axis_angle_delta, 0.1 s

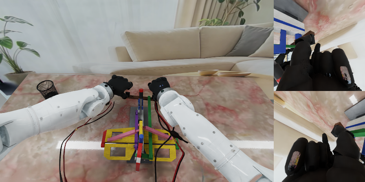R 591 -115 141, 27 22 -94, -96 1 -27, 33, tips -4 -134 191, 7 -170 187, -26 -133 97, -14 -131 88, 7 -125 77. L 605 33 137, 23 -30 -93, 92 -25 31, 29, tips -44 131 192, -35 154 186, -41 124 94, -31 126 85, -12 122 85. Camera 96 -12 689, 68 -1 -73, 0 -100 1

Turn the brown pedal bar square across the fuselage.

right position: 0.6 0.1 -0.2; rotation: 0.21 0.59 0.78 0.3; gripper: 3.2; thumb: 0.0 0.0 0.0; index: 0.0 0.0 0.0; ring: 0.0 0.0 0.0
left position: 0.9 0.0 0.3; rotation: -0.51 -0.59 0.63 0.4; gripper: 3.2; thumb: 0.0 0.0 0.0; index: 0.0 -0.1 0.0; ring: 0.0 0.0 0.0; little: 0.0 0.0 0.0
